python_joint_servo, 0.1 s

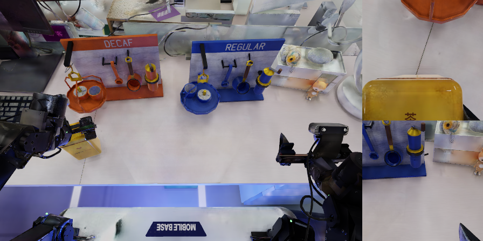R joints -19 26 32 -31 -18 -8, 235 -327 208, 91 1 -42, 1 -100 0, 87. L joints -11 61 54 -54 -16 -26, 257 295 161, 47 16 -87, 33 -94 0, 83. Camera 0 -5 716, 48 -2 -88, 1 -100 2
right.servo_j([-0.325, 0.448, 0.565, -0.540, -0.319, -0.147])
right.gripper.move(0.087)
left.servo_j([-0.190, 1.065, 0.949, -0.948, -0.278, -0.456])
left.gripper.move(0.083)

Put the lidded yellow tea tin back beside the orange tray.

left.servo_j([0.087, 1.107, 0.967, -0.864, -0.164, -0.198])
left.gripper.move(0.069)
